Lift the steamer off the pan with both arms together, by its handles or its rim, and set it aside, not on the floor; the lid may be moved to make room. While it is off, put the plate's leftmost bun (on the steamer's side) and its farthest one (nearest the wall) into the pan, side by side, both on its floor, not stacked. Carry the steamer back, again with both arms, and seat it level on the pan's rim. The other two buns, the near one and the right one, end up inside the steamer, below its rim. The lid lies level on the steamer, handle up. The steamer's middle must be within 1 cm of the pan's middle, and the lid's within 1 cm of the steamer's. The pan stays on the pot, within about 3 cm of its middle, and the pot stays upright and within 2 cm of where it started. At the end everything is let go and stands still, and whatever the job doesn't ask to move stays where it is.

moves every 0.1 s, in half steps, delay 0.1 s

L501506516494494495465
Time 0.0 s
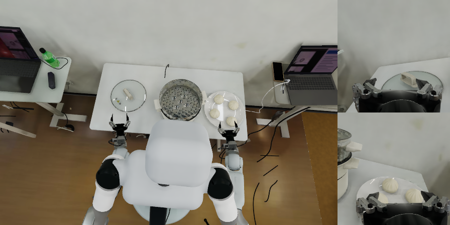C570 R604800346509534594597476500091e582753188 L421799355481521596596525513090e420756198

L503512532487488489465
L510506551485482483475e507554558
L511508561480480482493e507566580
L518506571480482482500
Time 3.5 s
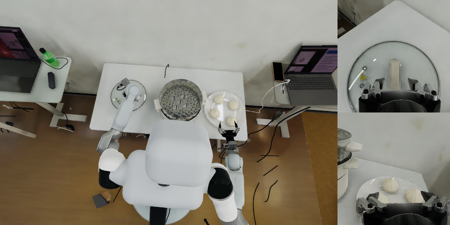C570 R604800346509534594597476500091e582753188 L427821406469587539578500563056e418772292

L478542520
L485542515
L491526509
L496510502500500500460e484490505
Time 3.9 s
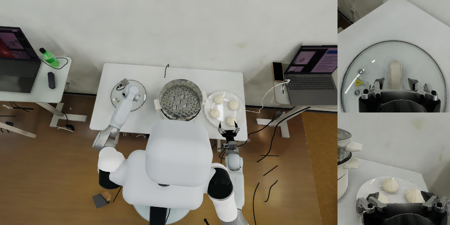C570 R604800346509534594597476500091e582753188 L423829409468587539578501563056e414769295

L502498502500502500460e482490504
L498496500500502500460
L502498502500500500474
L502498502500500500478
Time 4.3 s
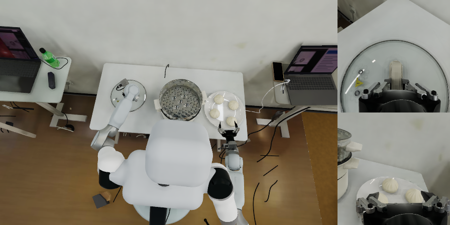C570 R604800346509534594597476500091e582753188 L423830409468587538578501562022e412767295

L502498502500500500478
L500498500502500500478
L500484500
L500472502
L498454504
L497442508e473476516
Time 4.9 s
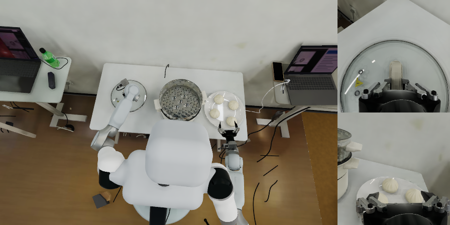C570 R604800346509534594597476500091e582753188 L423829408468587538578501562022e412768295

L497456510e475478514
L495474510
L498492504
L498494504
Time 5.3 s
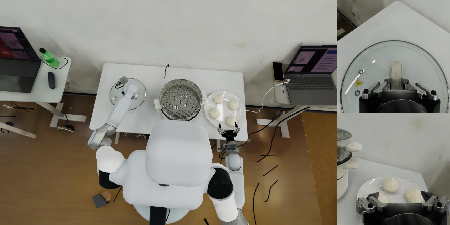C570 R604800346509534594597476500091e582753188 L423822409468587539578501562022e408765297

L498494504
L498494504
L498494504
L498494504
L498496502
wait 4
L494500523500506500490
L488500547500512500490
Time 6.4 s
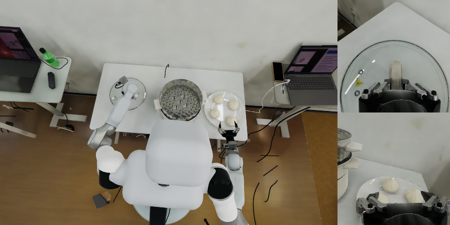C570 R604800346509534594597476500091e582753188 L423821409468586539578501562022e408765297

L477498560498514500490
L475500562498514500490e478452546
L475502562500514502490e474446548
L473500563500514504490
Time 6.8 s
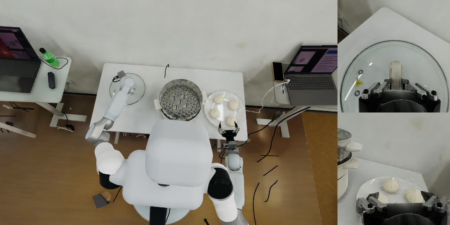C570 R604800346509534594597476500091e582753188 L420821422474587543585499553022e406758305

L475502562498514502490
L477502562498514500490
L485502537498508500490e493458535
L486510529498506500490e491456531
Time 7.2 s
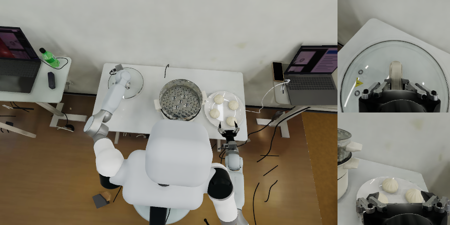C570 R604800346509534594597476500091e582753188 L417821434478586545590500544022e406750313

L485514535498510502490
L481512536500510502490
L488508519
L495516506e499478516
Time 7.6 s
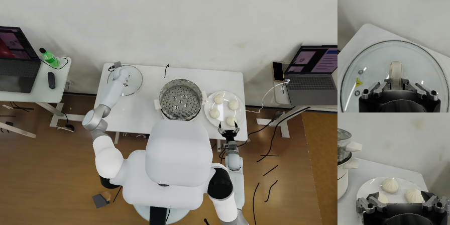C570 R604800346509534594597476500091e582753188 L414823441481586547593500538022e406744318

L499522506e499476516
L495518506
L490516505498500502490
L499516506
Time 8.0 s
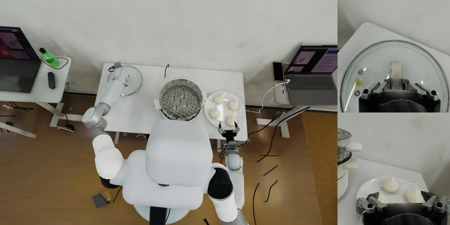C570 R604800346509534594597476500091e582753188 L413826442481586547593501537022e406741320

L501514506
L498514504e503484512
L496512502e499482510
L494504503
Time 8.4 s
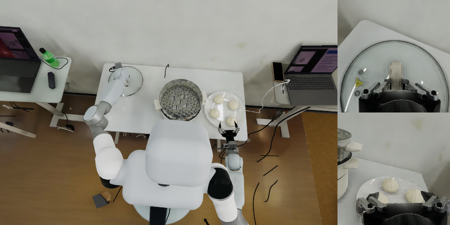C570 R604800346509534594597476500091e582753188 L414829443481587546593500537022e408740322

L492502501
hold
hold
hold
R483488510492502505460 L498500500500500500528
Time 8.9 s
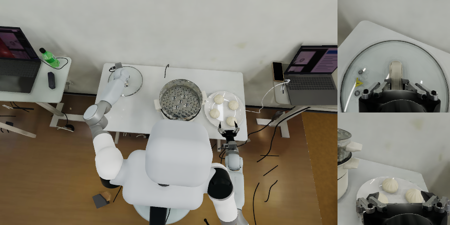C570 R604800346509534594597476500091e583753188 L414830443481587546593501537022e407739322

R465476519485504507460 L500500500500500500528
R447448535487502509460 L507472489500500500524
R441440537487502509479 L514452475498500500507
R437434541487502507491 L535442465502506498500e443480473
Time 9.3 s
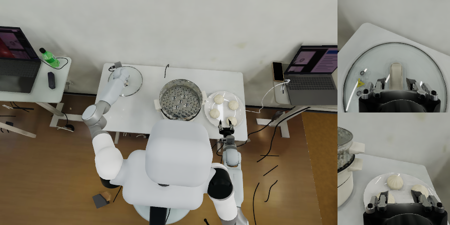C570 R598798348510546588598482499047e585755192 L413825442480586546593501538049e405738321

R433430544489502507500 L556446455504512498500e441478469
R436432546491502509500e660460591 L556460449502514502500
R437442541487498507500 L560468453502512502500
R439460535480496502500e708394653 L558476449500510500500
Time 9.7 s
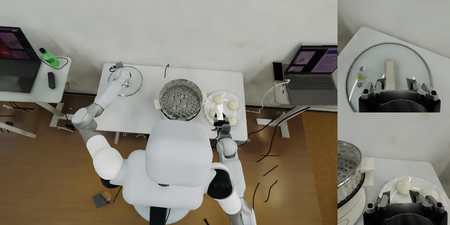C570 R587787355509555583599491495042e598757206 L421814435483585550594500533049e395734316

R437460538480496500500e657414669 L556474451502510500500
R439462539482496500500e599446666 L554472453502510500500e475484484
R444460545486498501500 L556474451500510500500e477480488
R444468547488500505500 L550470454502510502500
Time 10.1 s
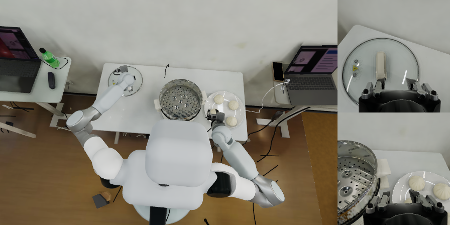C570 R575783360507568573600495495042e624745234 L432807426486584552596500528049e390733312

R440472551491502507500e499508631 L552470453502508500500
R438478549489502507500e485514626 L552474451502508500500
R436482548489502507500 L554474451502510500500
R457484534497500506500 L552474451502510500491
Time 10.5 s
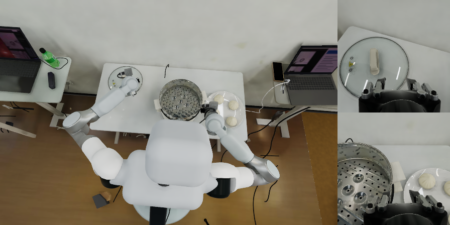C570 R564781367506576564600498493042e624746257 L441800418488583555597500523049e387731310

R475488518e507480534 L552472453502510500491
R496498504e526458518 L552472451502510500494e492486499
R508498503 L550470452502510500500e492484501
R506498501 L548468454502512502500
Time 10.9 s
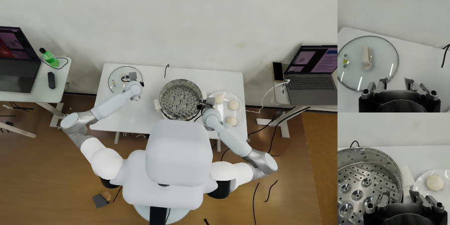C570 R559780370503577564600501494042e624745265 L451793409491581557599499517041e385729309

Re519464512 L550468454502512502500
Re525452516 L550472454502510502500
R510498501 L552472453502510500500
R506498501 L556476451502510500500
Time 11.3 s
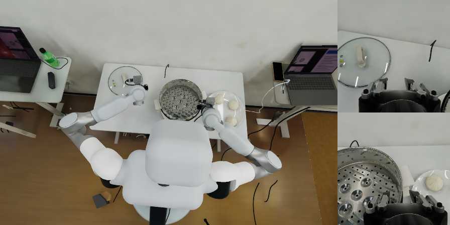C570 R559779370503577564600501494042e627740267 L459786401494580560599500511041e385728309

Re517458515 L556476449502510500500e505488514
Re522450518 L558482449502510500500e508486517
R506498501 L554484451502510502500
L558490447502512502500
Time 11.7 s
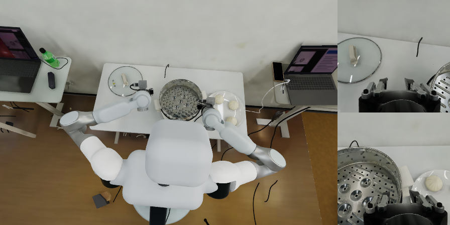C570 R560779370504577564600500494042e629735268 L470781392497579562600499505041e386726312

Re513462513 L558490447502512500500
Re515454517 L554496449500510500500
R506496501 L545500458500508502500e518486525
L537504465500506502500e514478525
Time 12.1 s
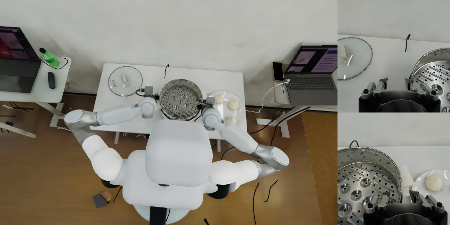C570 R560779370504577564600500494042e631731270 L480778383501577563600500499041e389727315

L520502480
Re509468511 L518504480500504500500
Re509466513 L516504481e505480514
R506498501 L518506478500504500500e508474517
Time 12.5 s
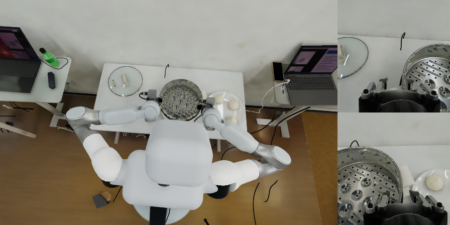C570 R559780370503577564600501494042e631728270 L484778379502577564600500497041e391724318

L515504485
L513506485
Re505478510 L513504487500504502500
Re505476512 L513504487e510470517
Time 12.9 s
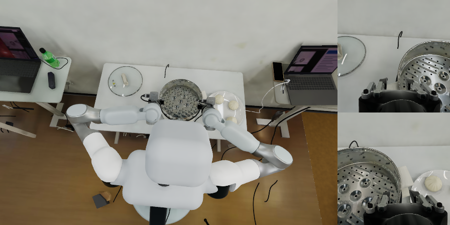C570 R560780370503577564600501494042e632726271 L487778376503576564600500496041e393721321

L513504485e510460521
L507502491
L503504494
L502506496
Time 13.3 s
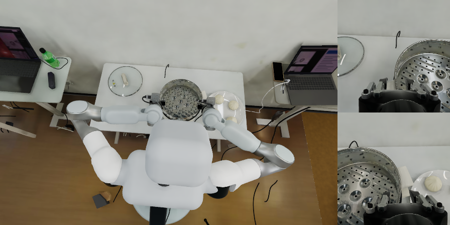C570 R560779370504577564600501494042e633724271 L489778375503576565600500495041e394717323

L502506496
L502506496
L502506496
L502504496
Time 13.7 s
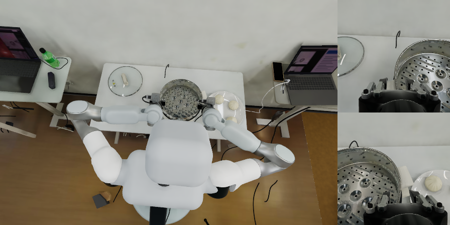C570 R560779370504577564600501494042e633723272 L489778375503576565600500495041e394717323

L500504498
hold
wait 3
R499516512 L501518512
R500534524 L502534524
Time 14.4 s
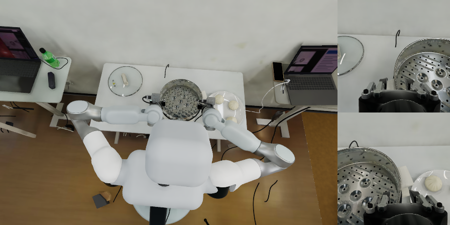C570 R560780370504576564600501494042e633724272 L489779375504576564600500494041e394717323

R498546528 L501544530
R498548528 L499542532e507492507
R498542528 L499538530e507488509
R496538526 L497530532
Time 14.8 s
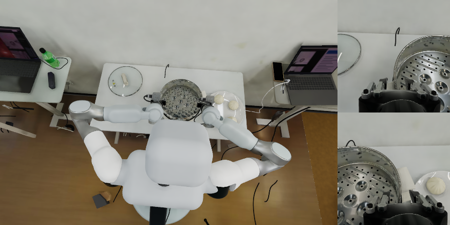C570 R561787377504576565600501493042e631726274 L490787380504577564600500494041e395718324

R495524512498500500460 L500516520502500500460
R494512503498500500460e497498510 L499506506500500500460
R494504499500500500470e501494508 L500500500500500500471
R498498500500500498490 L500500500500500500490
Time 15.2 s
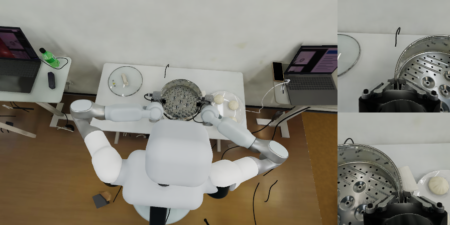C570 R560791379504577564600501493010e630728276 L490790383504577564600500494010e396718324

R498500500500498498492 L500500500500500500490
R498500500500498500492 L498500502500500500490
R498500498500500500491
R498494498 L498494502
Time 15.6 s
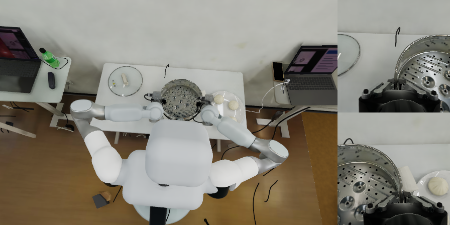C570 R561791379504577564600500493010e630727276 L490790383504577564600500494010e396718324

R498488498 L498488500
R498480500 L498478502
R498470504 L498470504e501468510
R500452504 L501452506e501458510
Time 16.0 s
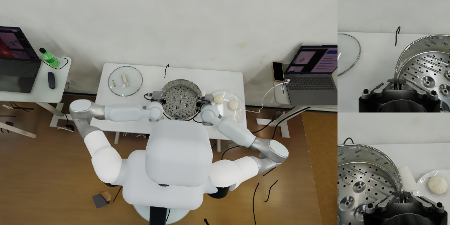C570 R560790378504577563600500493010e630727277 L489789382504577563600500494010e396716325

R500438504 L501438506
R501454506 L501454508
R501478506e504484504 L501478508
R500494502e504488502 L500494504
